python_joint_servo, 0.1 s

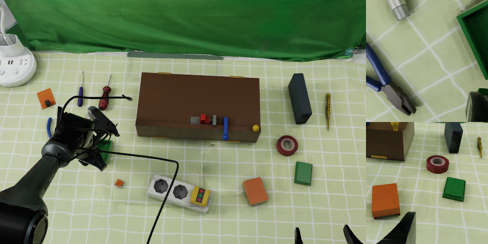R joints 4 1 1 2 22 -4, 176 -286 136, 92 8 -38, 11 -99 5, 100. L joints -10 103 -66 11 54 24, 344 284 60, 8 14 -99, -60 -78 -16, 18. Camera 11 9 1027, 42 3 -91, 7 -100 0
right.servo_j([0.069, 0.025, 0.019, 0.035, 0.393, -0.077])
right.gripper.move(0.100)
left.servo_j([-0.173, 1.789, -1.156, 0.198, 0.941, 0.416])
left.gripper.move(0.018)

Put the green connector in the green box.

left.servo_j([-0.152, 1.757, -1.123, 0.118, 0.833, 0.300])
left.gripper.move(0.013)
